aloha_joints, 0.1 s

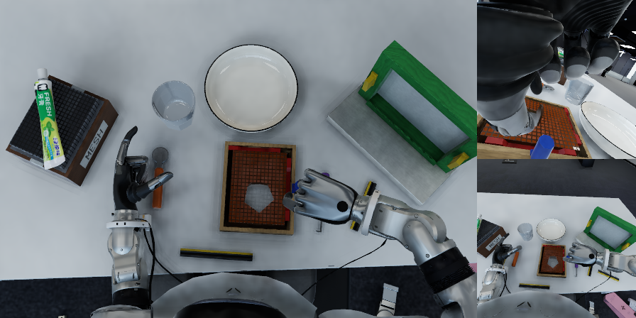R joints -5 -76 25 -21 -61 -38 -20, 219 -108 96, 20 27 -94, -13 -95 -29, 32, tips 5 -71 137, 4 -116 136, 13 -74 87, 27 -78 83, 40 -81 75. L joints 20 3 5 1 -8 -18 -8, 286 148 91, 59 -76 26, 80 60 -5, 85, tips -15 44 135, -16 150 126, 5 79 82, 19 82 79, 34 82 75. Camera 61 -6 947, 25 1 -97, 4 -100 0
[0.355, 0.046, 0.085, 0.019, -0.148, -0.311, -0.147, 1.00, -0.015, 0.044, 0.135, -0.016, 0.150, 0.126, 0.005, 0.079, 0.082, 0.019, 0.082, 0.079, 0.034, 0.082, 0.075, -0.088, -1.320, 0.428, -0.358, -1.071, -0.667, -0.344, 0.38, 0.005, -0.071, 0.137, 0.004, -0.116, 0.136, 0.013, -0.074, 0.087, 0.027, -0.078, 0.083, 0.040, -0.081, 0.075]

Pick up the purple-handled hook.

[0.355, 0.046, 0.085, 0.019, -0.148, -0.311, -0.147, 1.00, -0.015, 0.044, 0.135, -0.017, 0.151, 0.126, 0.005, 0.079, 0.082, 0.019, 0.082, 0.079, 0.034, 0.082, 0.075, -0.249, -1.301, 0.547, -0.195, -1.296, -0.826, -0.327, 0.43, 0.005, -0.071, 0.137, 0.004, -0.116, 0.136, 0.013, -0.074, 0.087, 0.027, -0.078, 0.083, 0.040, -0.081, 0.075]
